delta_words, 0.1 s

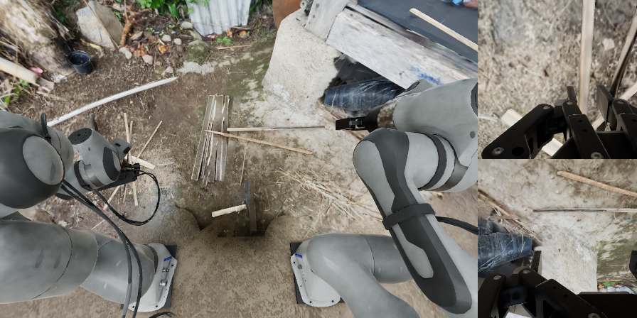R 344 509 362, -1 87 49, -100 1 -3, 88. L -454 865 333, 0 100 0, -95 0 -32, 27. Camera 903, 1 90 44, 100 -2 0

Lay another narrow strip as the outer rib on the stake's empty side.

L down 6 away 1 tipaway 0 close 1
